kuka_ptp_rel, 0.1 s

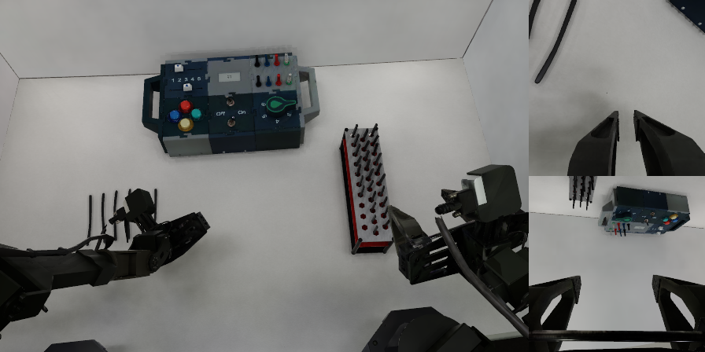R joints 31 -72 46 -17 63 20, 168 -247 385, 79 22 -57, -23 97 6, 71. L joints -38 11 58 -32 -15 -30, 280 102 59, 51 -24 -83, 28 -86 42, 13. Camera -31 -39 931, 43 -2 -90, -9 -100 -2

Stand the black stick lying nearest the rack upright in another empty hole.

L: PTP_REL {A1 0.83, A2 0.25, A3 1.46, A4 0.88, A5 -3.12, A6 3.11}
L: GRIP(14.4)
